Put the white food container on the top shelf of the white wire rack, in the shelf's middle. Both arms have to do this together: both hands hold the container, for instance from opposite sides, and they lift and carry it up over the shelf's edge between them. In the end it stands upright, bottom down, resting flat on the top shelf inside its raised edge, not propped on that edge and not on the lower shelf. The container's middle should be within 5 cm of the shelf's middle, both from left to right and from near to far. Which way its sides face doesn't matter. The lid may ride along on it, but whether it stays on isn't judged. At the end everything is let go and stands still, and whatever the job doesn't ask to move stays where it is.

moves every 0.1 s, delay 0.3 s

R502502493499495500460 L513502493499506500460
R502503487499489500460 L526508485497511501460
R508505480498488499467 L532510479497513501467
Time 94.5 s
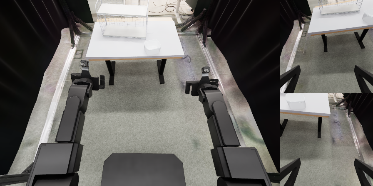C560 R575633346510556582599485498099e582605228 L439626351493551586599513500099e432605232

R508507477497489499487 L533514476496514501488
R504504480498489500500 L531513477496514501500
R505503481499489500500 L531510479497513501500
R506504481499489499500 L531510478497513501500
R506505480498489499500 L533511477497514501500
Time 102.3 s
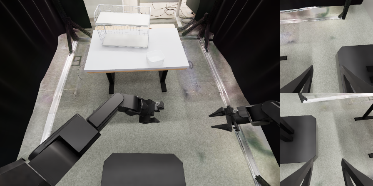C560 R586647296427568506508500600052e631567238 L524646302573568495492501400051e432599259

B521507498
B521506498
B521506498
B520506499
B520506499
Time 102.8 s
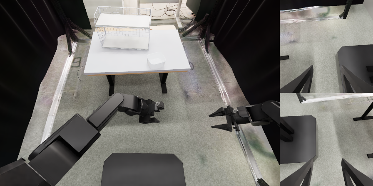C560 R586647296427568506508500600052e631567239 L524646302573568495492501400051e432599259

B520506499
B520506499
B520506498
B520506498
B520506498
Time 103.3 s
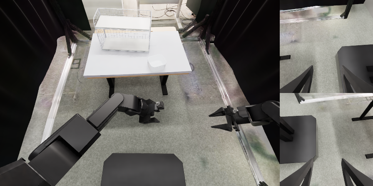C560 R586647296427568506508500600052e631567238 L524646302573568495492501400051e432599259

B520506499
B520506499
B520506499
B520507499
B520507499
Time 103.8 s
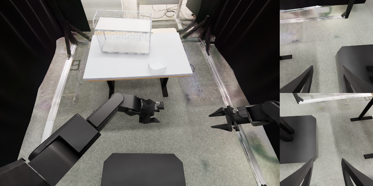C560 R586647296427568506508500600052e631567238 L524646302573568495492501400051e432599259

B520507499
B520506498
B520506498
B520506499
B520506499
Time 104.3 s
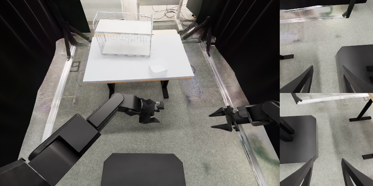C560 R586647296427568506508500600052e631567238 L524646302573568495492501400051e432599259

B520506499
B520506498
B520506498
B520506498
B521506499
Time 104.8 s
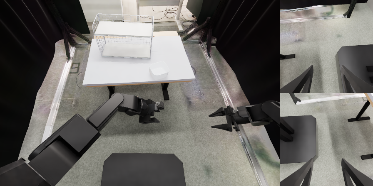C560 R586647296427568506508500600052e631567239 L524646302573568495492501400051e432599259

B521506499
B521506499
B520507499
B520507499
B520507498
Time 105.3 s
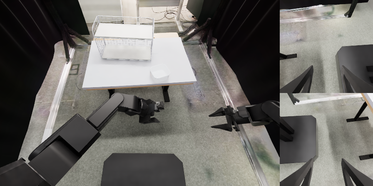C560 R586647296427568506508500600052e631567238 L524646302573568495492501400051e432599259

B520506498
B520506498
B520506499
B520506499
B520506499
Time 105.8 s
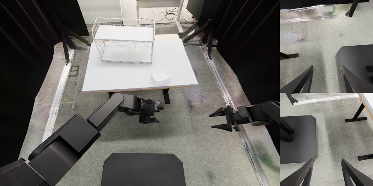C560 R586647296427568506508500600052e631567239 L524646302573568495492501400051e432599259

B520506499
B520506498
B520506498
B520506498
B520506499
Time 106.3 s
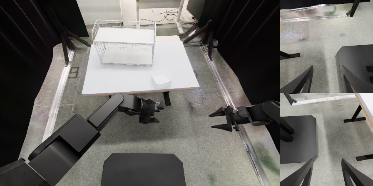C560 R586647296427568506508500600052e631567238 L524646302573568495492501400051e432599259

B520506499
B520507499
B520507499
B520507499
B520506498
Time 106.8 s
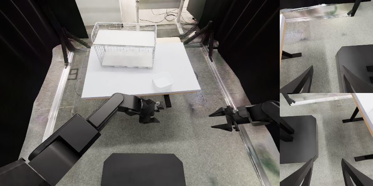C560 R586647296427568506508500600052e631567238 L524646302573568495492501400051e432599259

B520506498
B520506498
B520506499
B521506499
B521506499
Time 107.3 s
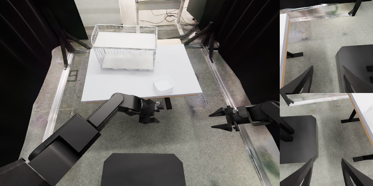C560 R586647296427568506508500600052e631567239 L524646302573568495492501400051e432599259

B521506499
B520506498
B520506499
B520507498
B520507498
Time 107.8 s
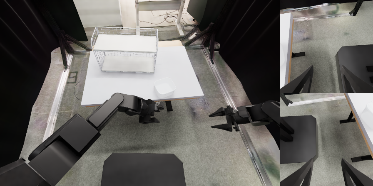C560 R586647296427568506508500600052e631567238 L524646302573568495492501400051e432599259

B520507499
B520506499
B520506499
B520506498
B520506498
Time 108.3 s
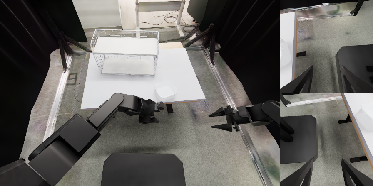C560 R586647296427568506508500600052e631567238 L524646302573568495492501400051e432599259

B520506499
B520506499
B520506499
B520506499
B520506499
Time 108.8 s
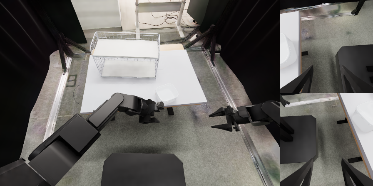C560 R586647296427568506508500600052e631567238 L524646302573568495492501400051e432599259

B520507498
B520507498
B520507498
B520506499
B520506499
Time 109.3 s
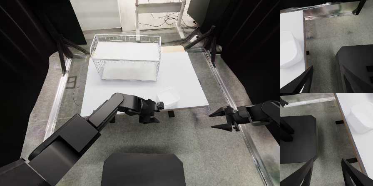C560 R586647296427568506508500600052e631567239 L524646302573568495492501400051e432599259

B520506499
B520506499
B520506499
B520506498
B520506498
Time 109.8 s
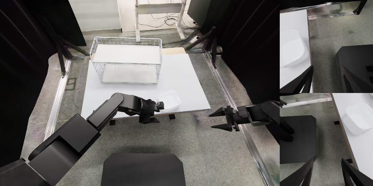C560 R586647296427568506508500600052e631567238 L524646302573568495492501400051e432599259

B520506498
B520506499
B520507499
B520507499
B520507499
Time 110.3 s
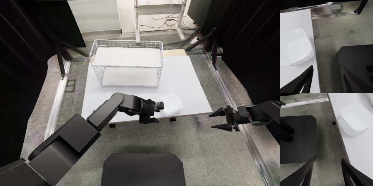C560 R586647296427568506508500600052e631567238 L524646302573568495492501400051e432599259

B520506499
B521506498
B520506498
B520506498
B520506499
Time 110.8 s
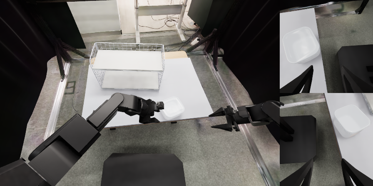C560 R586647296427568506508500600052e631567238 L524646302573568495492501400051e432599259

B520506499
B520506499
B520507499
B520507499
B520507498
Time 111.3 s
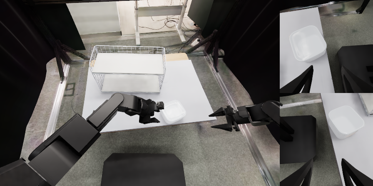C560 R586647296427568506508500600052e631567238 L524646302573568495492501400051e432599259

B520506498
B520506499
B520506499
B520506499
B521506498
